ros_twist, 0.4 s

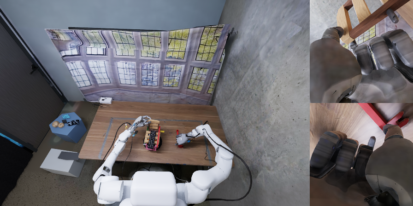R 459 -242 42, 26 0 -97, 1 -100 0, 25, tips -52 -151 232, -49 -184 232, -23 -147 130, -4 -151 127, 16 -156 123. L 568 43 278, -12 -99 1, 98 -12 -14, 12, tips -64 155 220, -64 176 221, -30 149 127, -9 149 125, 11 154 120. Camera -87 5 1293, 65 0 -76, 2 -100 1

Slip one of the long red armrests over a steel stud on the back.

right_twist: {linear: {x: 0.000, y: 0.000, z: 0.000}, angular: {x: 0.00, y: 0.00, z: 0.00}}
right_gripper: {position: 0.025}
right_thumb: {thumb_x: 0.000, thumb_y: 0.000, thumb_z: 0.000}
right_index: {index_x: 0.000, index_y: 0.000, index_z: 0.000}
right_middle: {middle_x: 0.000, middle_y: 0.000, middle_z: 0.000}
right_ring: {ring_x: 0.000, ring_y: 0.000, ring_z: 0.000}
right_little: {little_x: 0.000, little_y: 0.000, little_z: 0.000}
left_twist: {linear: {x: 0.043, y: 0.001, z: -0.009}, angular: {x: 0.06, y: 0.34, z: 0.09}}
left_gripper: {position: 0.000}
left_thumb: {thumb_x: 0.000, thumb_y: 0.000, thumb_z: 0.000}
left_index: {index_x: 0.000, index_y: 0.000, index_z: 0.000}
left_middle: {middle_x: 0.000, middle_y: 0.000, middle_z: 0.000}
left_ring: {ring_x: 0.000, ring_y: 0.000, ring_z: 0.000}
left_little: {little_x: 0.000, little_y: 0.000, little_z: 0.000}
